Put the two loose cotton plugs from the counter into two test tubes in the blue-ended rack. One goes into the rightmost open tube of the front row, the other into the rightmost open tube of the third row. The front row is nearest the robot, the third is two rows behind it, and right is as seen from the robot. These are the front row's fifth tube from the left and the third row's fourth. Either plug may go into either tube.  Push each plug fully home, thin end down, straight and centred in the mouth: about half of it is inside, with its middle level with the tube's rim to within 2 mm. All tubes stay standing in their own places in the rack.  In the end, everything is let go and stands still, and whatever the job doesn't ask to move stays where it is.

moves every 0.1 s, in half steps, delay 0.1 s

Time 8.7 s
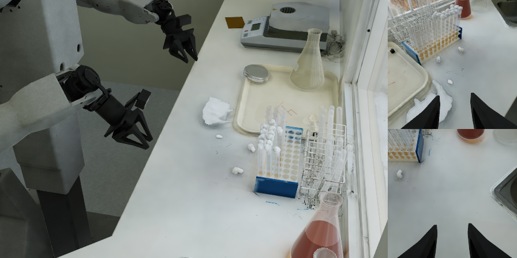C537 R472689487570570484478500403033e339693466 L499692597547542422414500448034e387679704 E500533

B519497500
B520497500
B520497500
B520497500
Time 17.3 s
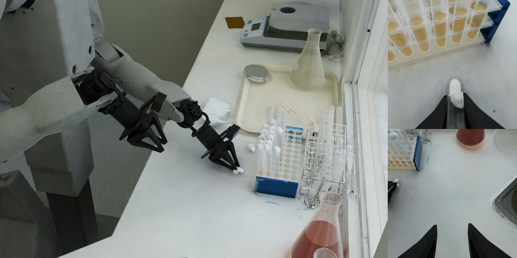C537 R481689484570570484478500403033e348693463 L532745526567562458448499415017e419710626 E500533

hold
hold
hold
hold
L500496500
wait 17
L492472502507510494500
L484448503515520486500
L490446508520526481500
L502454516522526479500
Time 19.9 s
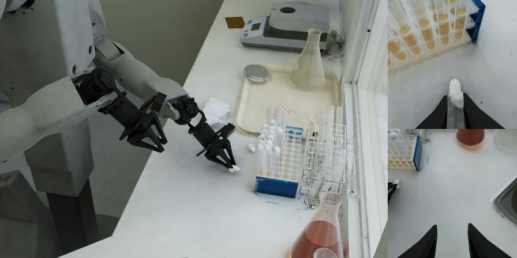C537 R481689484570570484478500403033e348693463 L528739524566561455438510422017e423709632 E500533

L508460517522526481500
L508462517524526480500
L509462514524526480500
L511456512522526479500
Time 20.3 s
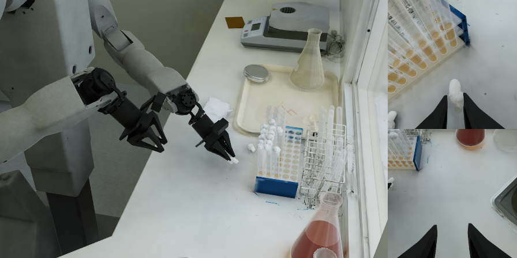C537 R481689484570570484478500403033e348693463 L528734526565560453428528436017e432705642 E500533

L513456513522526479500
L512458516522526479500e576444557
L512458516522526479500e576440555
L516454515522528479500
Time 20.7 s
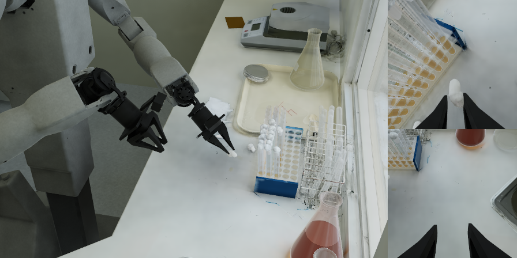C537 R481689484570570484478500403033e348693463 L527729527563559449422546458017e445697652 E500533

L518450515522526479500
L515452513522526479500
L510454510522526479500
L510456510522526479500
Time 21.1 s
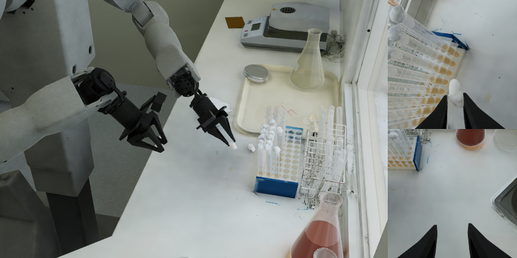C537 R481689484570570484478500403033e348693463 L528722528560559447424562482017e458686659 E500533

L513452511522526479500
L512450510522528479500
L514450509520528479500
L516450509520528479500
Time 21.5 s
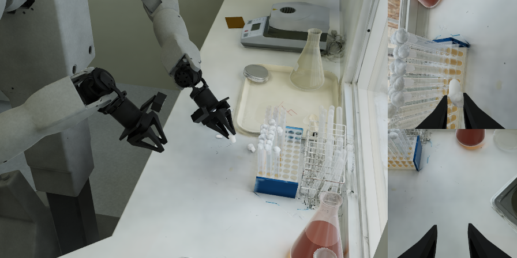C537 R481689484570570484478500403033e348693463 L527716530558560445432573508017e468674664 E500533

L514452509522528479500
L514452507522526479500
L516452507520526479500e531444511
L516452507520528481500e527446512
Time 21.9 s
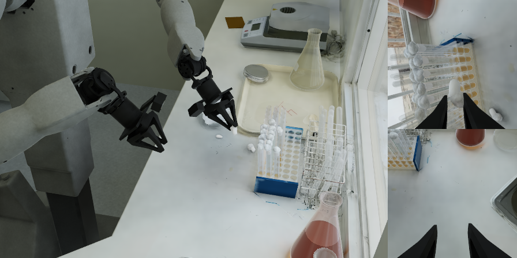C537 R481689484570570484478500403033e348693463 L529709531555561443446578532017e476662668 E500533

L516458509520528481500
L515464511522528481500
L523458509522528479500
L525456509520528479500
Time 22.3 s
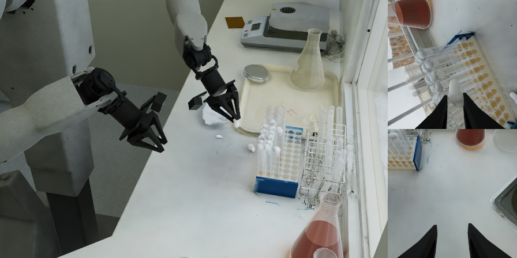C537 R481689484570570484478500403033e348693463 L531704533551564442465577554017e482652669 E500533

L525462509520526481500
L525468513522526481500e510468506
L527470510522528481500e507476505
L527474512520526481500
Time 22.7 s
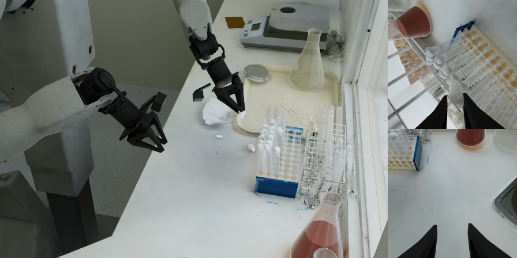C537 R481689484570570484478500403033e348693463 L534697533548565441489571570017e485643670 E500533

L528488516525526482500
L534478513522526481500
L537476510522526481500e504486499
L535480511522526481500e502496498
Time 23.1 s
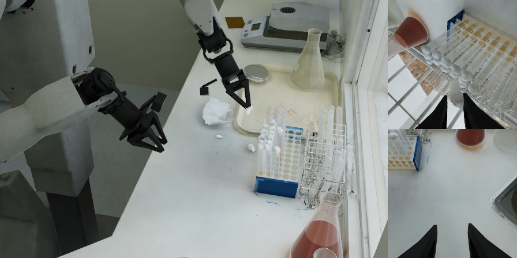C537 R481689484570570484478500403033e348693463 L539694536546568443513558580017e487638671 E500533

L529496510521526483500
L523506513523528485500
L531494510523528483500
L538476504520526481500e506494490
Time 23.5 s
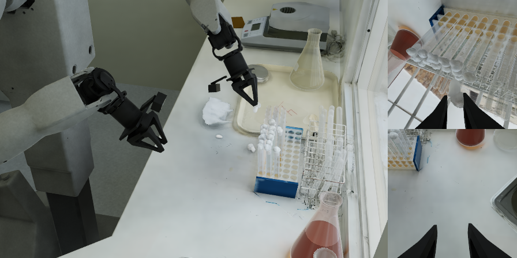C537 R481689484570570484478500403033e348693463 L545695539544572446535541584017e488637670 E500533

L535478502522528481500e504502489
L528498504521528483500
L521514510524528487500
L528498508523526483500
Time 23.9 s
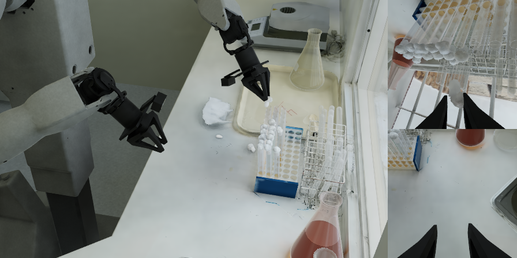C537 R481689484570570484478500403033e348693463 L552693540543574448557522579017e490635668 E500533

L538480504522526481500e507494486
L537482502522528481500e505500487
L527508500519522485500
L513532503518518490500
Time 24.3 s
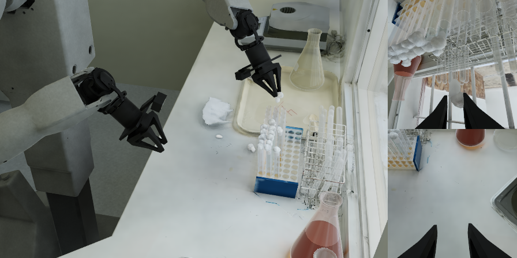C537 R481689484570570484478500403033e348693463 L559690541545575452573501569017e491633666 E500533

L512518497512516491500
L513502495507510494500e502506489
L513498495e498516490
L505508495
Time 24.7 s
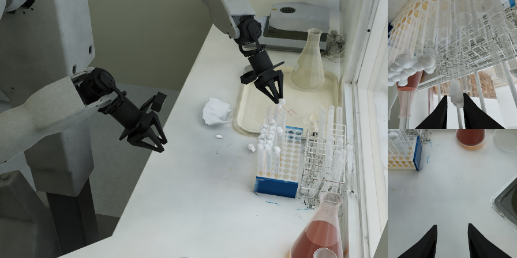C537 R481689484570570484478500403033e348693463 L562694541545576453578492562017e492633664 E500533

L491526498
L495522495
L501512494
L501506494
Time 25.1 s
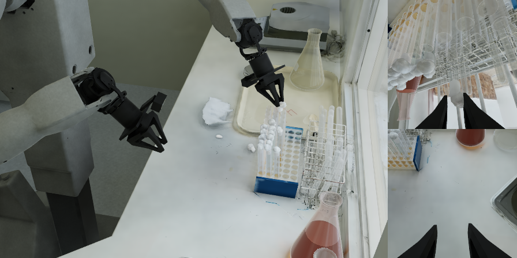C537 R481689484570570484478500403033e348693463 L562698541544577454578492562017e492635663 E500533

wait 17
L500496500
hold
hold
hold
hold
hold
hold
L502504500
L503512497
L503516495
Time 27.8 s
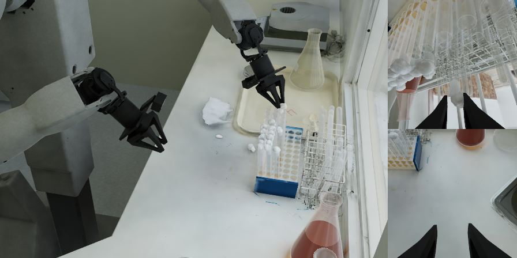C537 R481689484570570484478500403033e348693463 L563698540544577454578492562017e492636662 E500533

L499516496
L501512496e494518493
L503510495e494520493
L500516498
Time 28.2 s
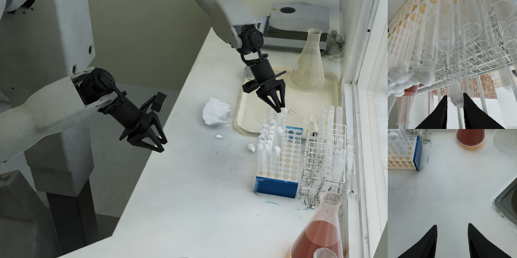C537 R481689484570570484478500403033e348693463 L564701539545576453578492562017e492638660 E500533

L498518498
L500506498
hold
hold
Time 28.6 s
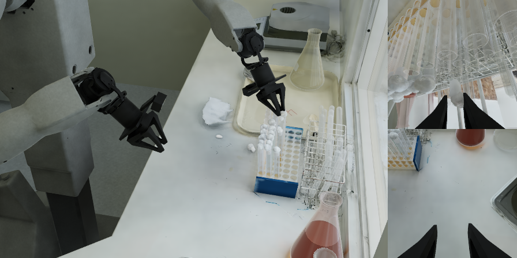C537 R481689484570570484478500403033e348693463 L563704539544577454578492562017e491640660 E500533

L502496502
L500496500
hold
L500496500
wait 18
L502502500
L502508500
L500512500
L498516500
L500516500
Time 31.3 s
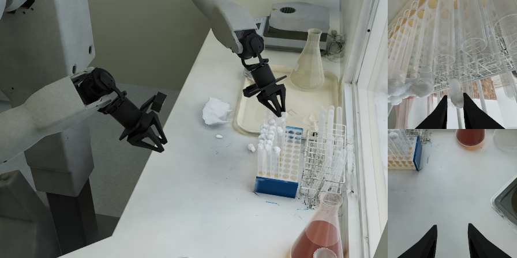C537 R481689484570570484478500403033e348693463 L564705539544577454578492562017e491641659 E500533

L500514500
L500512498
L500514498e493516495
L500514500e493518495
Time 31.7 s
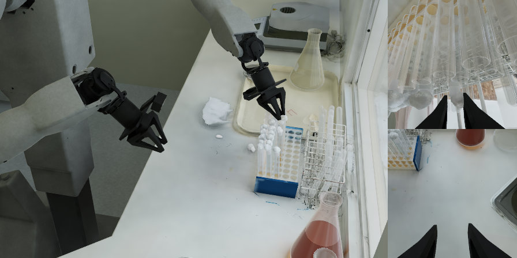C537 R481689484570570484478500403033e348693463 L564708539544577454578492561017e491642659 E500533

L496520501
L494514501
L496506499
L496506501
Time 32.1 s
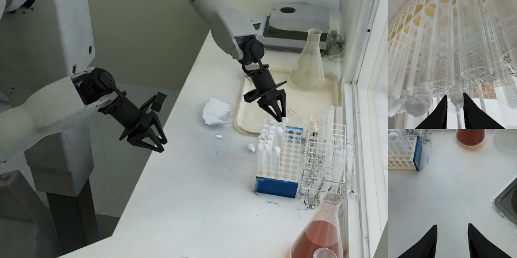C537 R481689484570570484478500403033e348693463 L565709539545576453578492562017e490644658 E500533

L496506501
L496506501
L494506501
L496504501
L496504501
L496504501
L500500500
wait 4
L498500502500500500514
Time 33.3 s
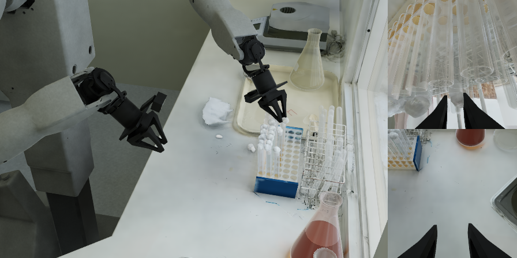C537 R481689484570570484478500403033e348693463 L565709538545576453578491561017e490645658 E500533

L498500502500500500507
hold
L502494502
L502494502
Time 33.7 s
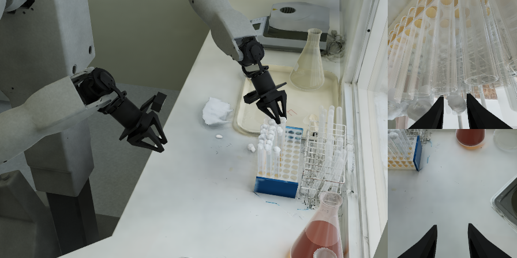C537 R481689484570570484478500403033e348693463 L564710538545576453579492561025e490645658 E500533

L502494502
L502494502
L502484502
L502476502
L502456502
L504440501
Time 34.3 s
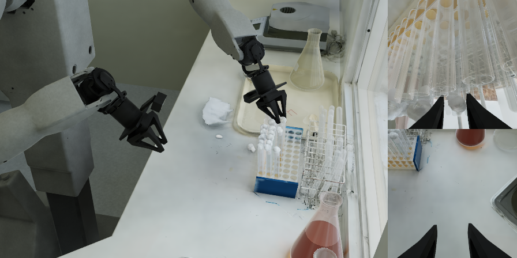C537 R481689484570570484478500403033e348693463 L564710539544577454579492561025e490644658 E500533

L498432502493488506507
L495430507487476513508
L485454514484474520505
L478482519486472521500
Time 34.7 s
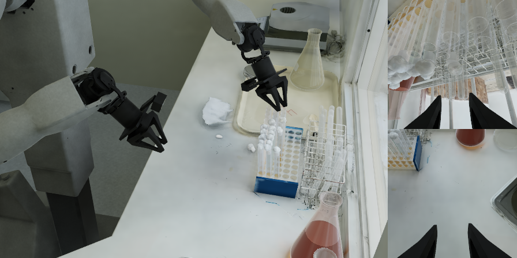C537 R481689484570570484478500403033e348693463 L563698540543578454572501570031e490643661 E500533

L475498524487472523500e489502523
L475492518484472522500e489498523
L484482520486470520500
L490476519484468518500
